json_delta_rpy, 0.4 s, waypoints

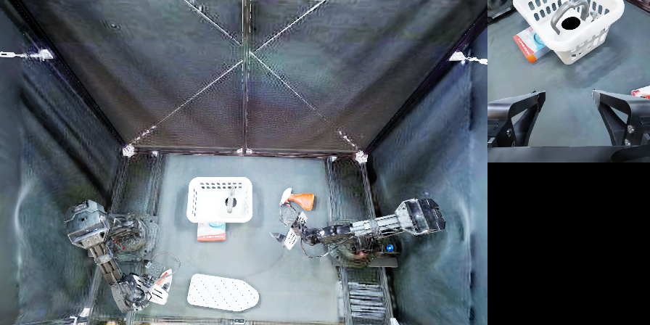R 37 -136 136, 30 67 -68, 84 -53 -15, 62. L -175 317 56, 39 -17 -91, 40 92 0, 53. Camera -220 -7 1244, 44 1 -90, 3 -100 1

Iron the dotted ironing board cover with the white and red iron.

{"right": {"position": {"x": 0.0, "y": 0.1, "z": 0.1}}, "left": {"position": {"x": 2.3, "y": -2.7, "z": -3.3}, "rotation": {"roll": -0.1, "pitch": -0.2, "yaw": 0.3}, "grip": 0.84}}
